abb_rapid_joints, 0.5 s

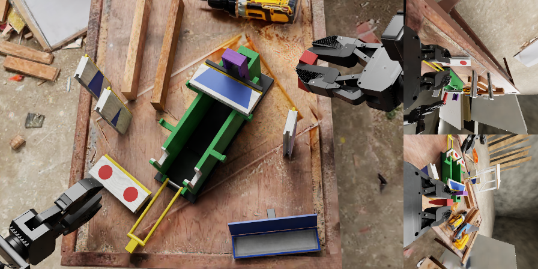R joints -13 -77 46 -114 -59 -2 1, 469 -218 163, 70 57 -42, 63 -77 0, 22. L joints -12 68 -42 -94 133 30 -2, 403 216 62, 45 -70 -55, 31 -46 83, 23. Camera 141 -52 849, 36 5 -93, -29 -94 -17
T_ROB_R: MoveAbsJ [-13.2,-77.1,46.0,-114.4,-59.5,-2.2,1.1], vmax, fine, tool0;
T_ROB_R: g_MoveTo 21.8;
T_ROB_L: MoveAbsJ [-12.1,67.9,-42.1,-93.7,132.8,30.0,-2.2], vmax, fine, tool0;
T_ROB_L: g_MoveTo 22.9;

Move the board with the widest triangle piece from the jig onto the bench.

T_ROB_R: g_MoveTo 5.7;
T_ROB_L: MoveAbsJ [-4.6,69.6,-36.6,-111.8,136.6,16.2,-2.7], vmax, fine, tool0;
T_ROB_L: g_MoveTo 22.8;
